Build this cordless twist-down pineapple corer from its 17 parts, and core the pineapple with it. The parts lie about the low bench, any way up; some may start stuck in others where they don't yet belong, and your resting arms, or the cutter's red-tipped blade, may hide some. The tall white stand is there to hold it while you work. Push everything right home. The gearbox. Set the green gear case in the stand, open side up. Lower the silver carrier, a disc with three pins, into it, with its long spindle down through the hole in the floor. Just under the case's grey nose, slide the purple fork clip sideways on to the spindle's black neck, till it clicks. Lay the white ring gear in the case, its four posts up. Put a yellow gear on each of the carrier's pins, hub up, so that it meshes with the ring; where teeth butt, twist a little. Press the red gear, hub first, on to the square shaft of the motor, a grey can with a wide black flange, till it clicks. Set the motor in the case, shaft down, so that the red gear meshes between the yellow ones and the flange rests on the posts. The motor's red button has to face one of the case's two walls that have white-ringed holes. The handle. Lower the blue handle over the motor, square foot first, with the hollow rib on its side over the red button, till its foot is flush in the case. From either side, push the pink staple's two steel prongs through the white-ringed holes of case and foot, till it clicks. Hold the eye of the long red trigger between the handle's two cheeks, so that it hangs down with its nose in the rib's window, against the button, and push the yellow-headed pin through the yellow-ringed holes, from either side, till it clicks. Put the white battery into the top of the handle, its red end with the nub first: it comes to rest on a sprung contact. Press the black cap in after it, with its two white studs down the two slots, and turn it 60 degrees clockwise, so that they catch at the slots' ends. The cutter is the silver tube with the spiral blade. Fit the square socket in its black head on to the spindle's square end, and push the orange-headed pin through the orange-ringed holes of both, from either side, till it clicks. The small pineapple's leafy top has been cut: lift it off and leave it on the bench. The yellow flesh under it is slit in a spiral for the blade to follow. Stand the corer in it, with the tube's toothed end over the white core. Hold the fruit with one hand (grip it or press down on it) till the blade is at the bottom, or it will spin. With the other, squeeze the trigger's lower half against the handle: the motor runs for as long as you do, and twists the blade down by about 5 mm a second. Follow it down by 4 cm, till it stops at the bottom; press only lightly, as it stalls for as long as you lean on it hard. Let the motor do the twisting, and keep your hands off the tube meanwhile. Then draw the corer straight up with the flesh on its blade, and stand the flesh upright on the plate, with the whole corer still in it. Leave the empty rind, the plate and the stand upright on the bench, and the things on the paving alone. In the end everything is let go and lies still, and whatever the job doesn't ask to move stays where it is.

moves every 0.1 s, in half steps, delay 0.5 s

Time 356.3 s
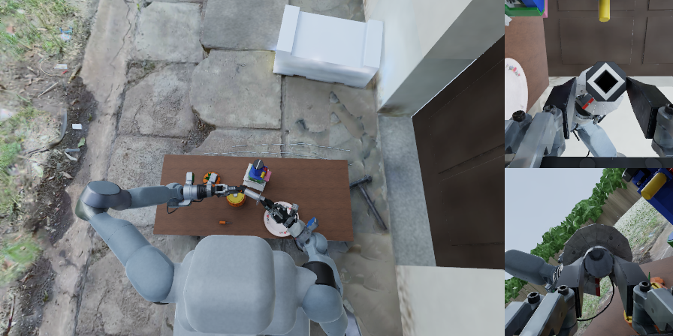C573 R508793310424486564534575556026e576768183 L489798315600500507500400499030e373717288

L504498498
L504498500
L504498498
L504498498
L504498500
